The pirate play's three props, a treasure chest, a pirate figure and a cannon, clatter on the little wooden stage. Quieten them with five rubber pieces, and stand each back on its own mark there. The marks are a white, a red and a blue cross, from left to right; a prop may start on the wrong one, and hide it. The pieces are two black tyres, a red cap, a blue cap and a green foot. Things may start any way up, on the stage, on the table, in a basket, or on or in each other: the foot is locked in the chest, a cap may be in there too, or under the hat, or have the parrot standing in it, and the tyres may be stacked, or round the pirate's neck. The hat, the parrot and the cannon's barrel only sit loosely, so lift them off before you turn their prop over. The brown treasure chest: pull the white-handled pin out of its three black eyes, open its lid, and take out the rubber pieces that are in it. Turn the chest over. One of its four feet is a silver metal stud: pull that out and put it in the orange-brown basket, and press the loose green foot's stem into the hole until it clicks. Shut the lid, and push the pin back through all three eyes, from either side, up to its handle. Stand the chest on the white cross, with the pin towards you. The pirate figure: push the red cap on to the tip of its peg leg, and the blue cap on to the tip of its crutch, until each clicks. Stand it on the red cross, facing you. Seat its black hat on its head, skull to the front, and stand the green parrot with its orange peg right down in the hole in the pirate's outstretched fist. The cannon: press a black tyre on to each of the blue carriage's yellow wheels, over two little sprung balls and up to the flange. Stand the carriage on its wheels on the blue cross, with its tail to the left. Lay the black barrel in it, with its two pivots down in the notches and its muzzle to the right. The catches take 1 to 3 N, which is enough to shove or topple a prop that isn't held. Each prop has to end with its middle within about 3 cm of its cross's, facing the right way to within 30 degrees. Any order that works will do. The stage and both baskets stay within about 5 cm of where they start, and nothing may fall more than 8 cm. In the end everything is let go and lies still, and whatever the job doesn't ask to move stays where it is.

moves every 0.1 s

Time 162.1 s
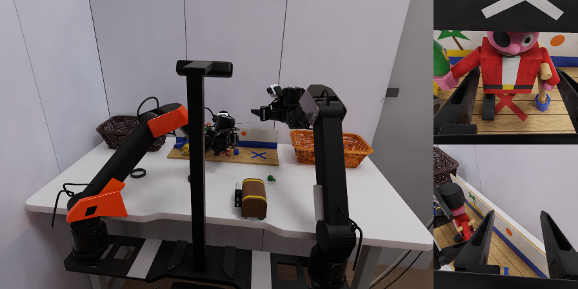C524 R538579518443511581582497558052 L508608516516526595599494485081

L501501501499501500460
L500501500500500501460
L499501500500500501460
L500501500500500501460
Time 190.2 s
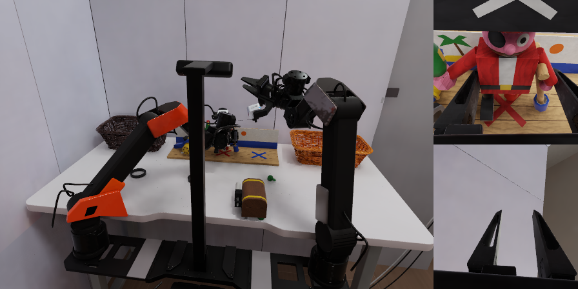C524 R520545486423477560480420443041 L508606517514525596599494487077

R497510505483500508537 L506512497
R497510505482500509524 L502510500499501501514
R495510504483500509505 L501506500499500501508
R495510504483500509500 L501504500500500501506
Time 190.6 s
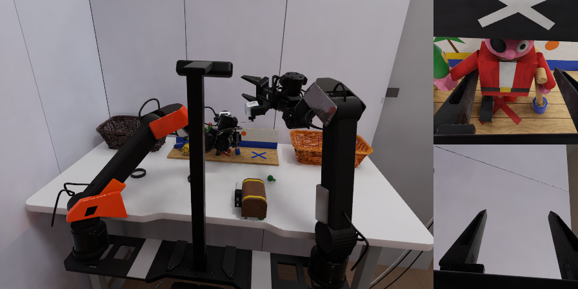C524 R519549488426482565492407465071 L510607516515525596599493487086

R495510504483500510500 L500506499
R495510504483501510500 L500507499
R494510504483501510500 L500508499
R494511503483500510500 L498505489
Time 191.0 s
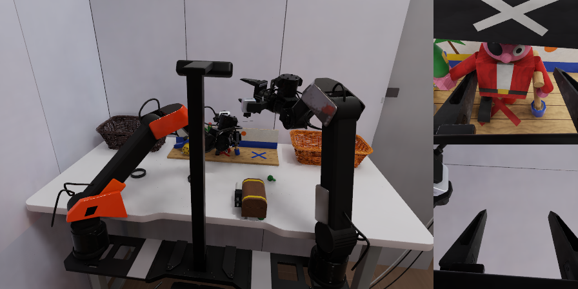C524 R518552490429486570507401488071 L509607516514525596599493487085

R494510503484501510500 L497500479
R494510504484502510500 L498494469
R493511503483501510500 L498487466
R494510503485501509500 L488483470498501501500
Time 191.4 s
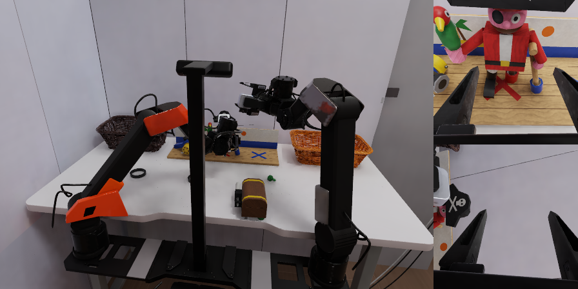C524 R516557491433492573523403511071 L508606506514526595599496487085

R495509503488501508500 L479480475496500503500
R495507503490501507500 L476476479496499503500
R495507503490502507500 L473475484496499502500
R494507502490502507500 L469478487496499503500
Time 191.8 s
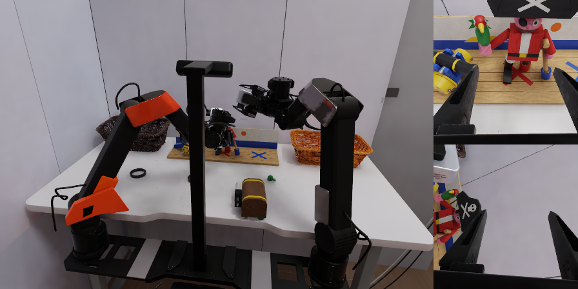C524 R515558492435495576535409523071 L498599498511532594599500488085

R494506502490501507500 L467478487495499503500
R495504501493500504500 L479484492497499501500
R496504502494501505500 L478484494497498500500
R495506502492502507500 L472487493495498501500
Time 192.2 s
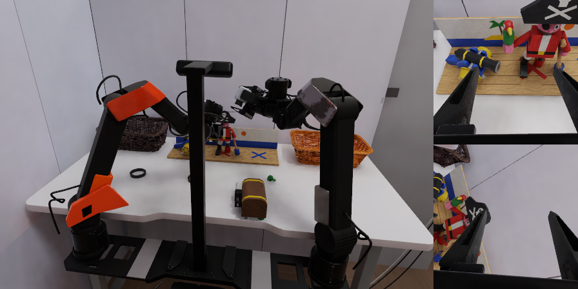C524 R514560492437497577543416532071 L489594495508538592599503490085

R494509502490502507500 L465484492494498502500
R495507502493501504500 L477486495497499500500
R495508502493501504500 L477487494497499499500
R495508503491502506500 L471489492495499499500
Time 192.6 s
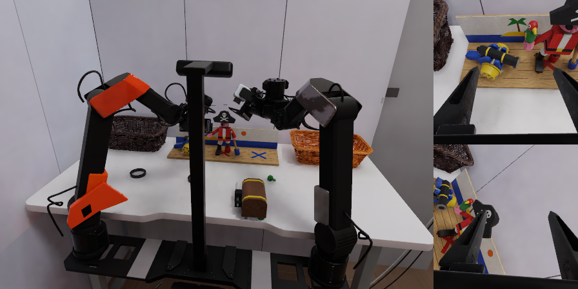C524 R513562492439500579551424540071 L478589493506543590600504492085

R494509502490502507500 L463486491495498499500
R495506502494501505500 L476487494497498499500
R495506502494501505500 L477488494497498499500
R494509502491502506500 L472489493496498498500
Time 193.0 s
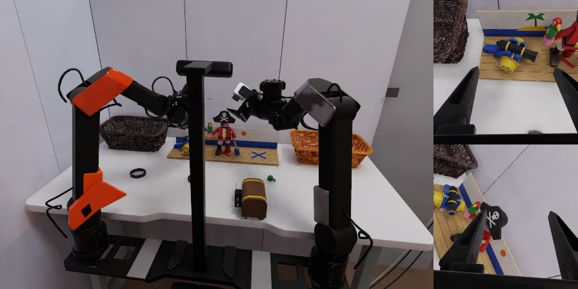C524 R512564493440502580559433546071 L468585491503548588600504494085

R493510502490503507500 L464484492496497497500
R494507502494502504500 L476487494498498498500
R494507502494501505500 L477487495499497498500
R494508502491502507500 L473487494498497498500
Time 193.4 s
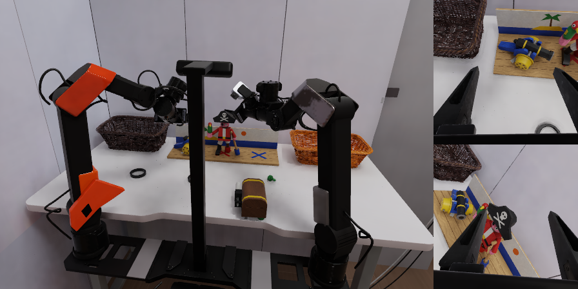C524 R511566493442505582566444550071 L457581489501551586600502498085

R493510502490503508500 L465483493498496498500
R494507501494502504500 L478486495500498498500
R493509501492502506500 L479486495501498499500
R492511502488504510500 L476486494500498500500
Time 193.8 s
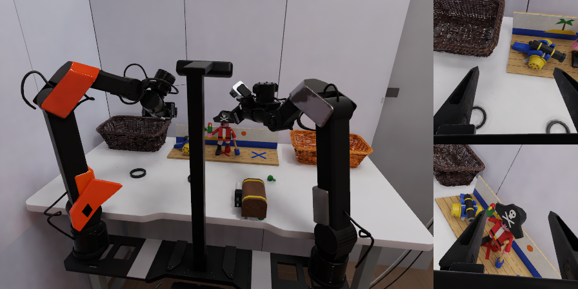C524 R509568493445508583574459553071 L447576487498552585600501502085

R490514502486505512500 L481489496
R489514501486505512500 L493493498
R489515501487505512500
R488515501487505513500
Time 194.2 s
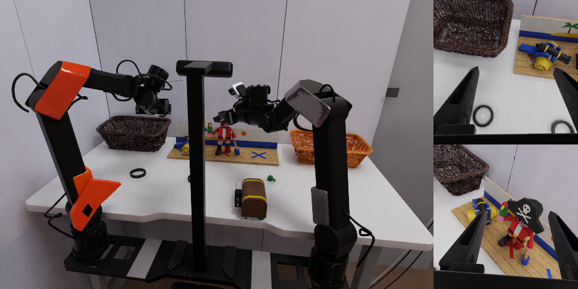C524 R507573494449513585584485552071 L444573487497551586600500503085

R488516500487505513500 L501502500
R487516500487506512500 L501502500
R487517500487506512500
R486517500488506513500
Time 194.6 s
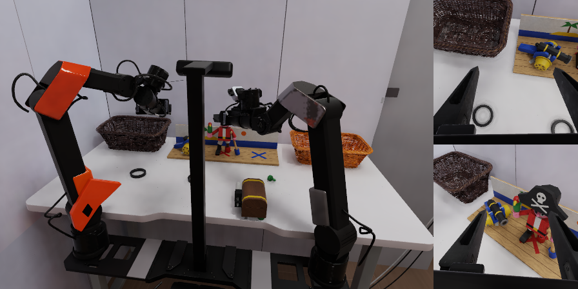C524 R503578494454518587589511545071 L444573486497551586600500503085

R487518500488507513500
R486518499488507512500
R485518499488507512500
R484519499488507513500
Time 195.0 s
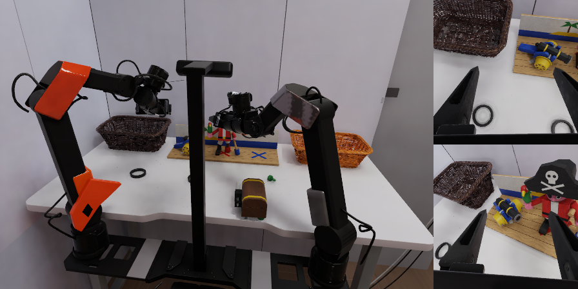C524 R499583493459523588588536532071 L444573486498552586600500503085

R483521499489507513500
R483522499489507513500
R482523499489507513500
R482523500490508513500
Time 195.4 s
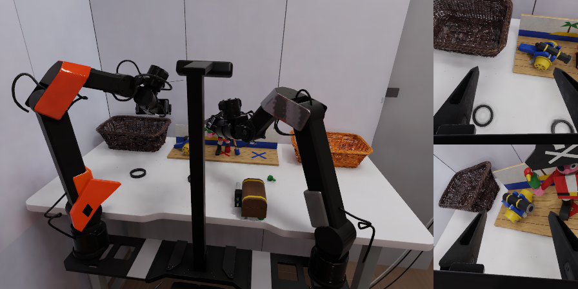C524 R493590493463527589580558515071 L444573486498552586600500503085

R480525500490508513500
R479527500490508513500
R477530503490509512500
R475532505490509512500
